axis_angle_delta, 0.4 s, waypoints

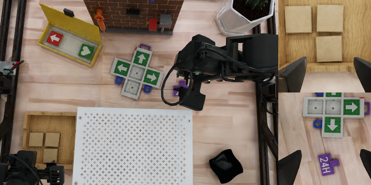R 18 -126 152, 5 43 -90, 98 -21 -5, 75. L -248 278 64, 27 0 -96, 0 -100 0, 58. Camera -116 -12 742, 14 0 -99, 3 -100 0

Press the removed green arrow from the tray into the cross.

right position: 0.0 0.0 0.1; rotation: -0.36 -0.36 0.86 0.2; gripper: 7.6
left position: 0.6 0.0 -1.6; rotation: -0.49 0.83 -0.27 0.1; gripper: 5.9
